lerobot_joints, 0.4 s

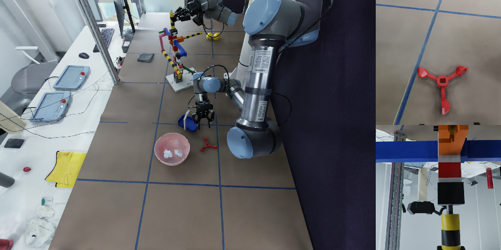R joints 23 -54 121 -55 53 -149, 496 -20 485, 85 47 -22, -48 88 0, 22. L joints -28 -98 -118 -62 -102 -163, 298 466 77, -13 55 -83, 97 23 0, 59. Camera 360 1117 1016, 3 -58 -82, -100 -4 -2
{"right_j1.pos": 22.7, "right_j2.pos": -54.3, "right_j3.pos": 121.0, "right_j4.pos": -55.0, "right_j5.pos": 52.7, "right_j6.pos": -148.9, "right_grip.pos": 25, "left_j1.pos": -27.6, "left_j2.pos": -97.8, "left_j3.pos": -118.1, "left_j4.pos": -61.7, "left_j5.pos": -102.0, "left_j6.pos": -163.5, "left_grip.pos": 67}

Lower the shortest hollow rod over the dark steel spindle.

{"right_j1.pos": 22.5, "right_j2.pos": -54.7, "right_j3.pos": 120.5, "right_j4.pos": -54.1, "right_j5.pos": 52.5, "right_j6.pos": -149.0, "right_grip.pos": 0, "left_j1.pos": -27.6, "left_j2.pos": -97.8, "left_j3.pos": -118.1, "left_j4.pos": -61.7, "left_j5.pos": -102.0, "left_j6.pos": -163.5, "left_grip.pos": 67}
